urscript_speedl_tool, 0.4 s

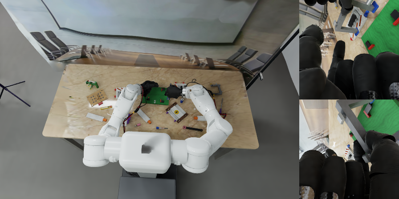R 137 1189 697, -20 93 30, 95 26 -17, 11, tips 13 -134 184, 14 -155 183, -3 -130 114, 11 -124 105, 25 -126 96. L 49 1135 716, 100 -7 4, 3 80 60, 30, tips -19 136 202, -15 166 189, -25 138 99, -4 131 97, 12 130 94. Camera 1308, -1 88 47, 100 1 0

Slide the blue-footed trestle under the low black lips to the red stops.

speedl(in_tool([-0.020, -0.012, 0.028, 0.01, -0.03, -0.08]), a=5) # right
rq_move(255) # right
set_thumb([0.000, 0.000, 0.000]) # right
set_index([0.000, 0.000, 0.000]) # right
set_middle([0.000, 0.000, 0.000]) # right
set_ring([0.000, 0.000, 0.000]) # right
set_little([0.000, 0.000, 0.000]) # right
speedl(in_tool([0.000, 0.000, 0.000, 0.00, 0.00, 0.00]), a=5) # left
rq_move(185) # left
set_thumb([0.000, 0.000, 0.000]) # left
set_index([0.000, 0.000, 0.000]) # left
set_middle([0.000, 0.000, 0.000]) # left
set_ring([0.000, 0.000, 0.000]) # left
set_little([0.000, 0.000, 0.000]) # left
